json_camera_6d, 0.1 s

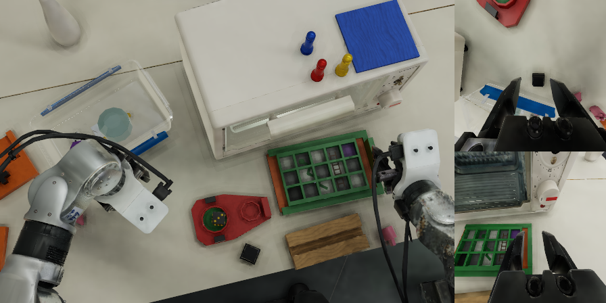R 242 -1 782, -19 -60 78, 98 -20 8, 25. L -145 63 784, 14 23 96, -65 76 -9, 43. Camera 819, 0 -26 -97
{"right": {"position": [0.242, -0.001, 0.782], "rotation": [-0.103, -0.776, -0.622, 0.977, -0.196, 0.082], "gripper": 0.025}, "left": {"position": [-0.145, 0.063, 0.784], "rotation": [0.747, 0.613, -0.257, -0.650, 0.755, -0.089], "gripper": 0.043}}

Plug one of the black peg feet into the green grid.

{"right": {"position": [0.242, -0.001, 0.782], "rotation": [-0.103, -0.777, -0.621, 0.977, -0.196, 0.082], "gripper": 0.026}, "left": {"position": [-0.153, 0.055, 0.779], "rotation": [0.768, 0.612, -0.192, -0.639, 0.752, -0.161], "gripper": 0.045}}
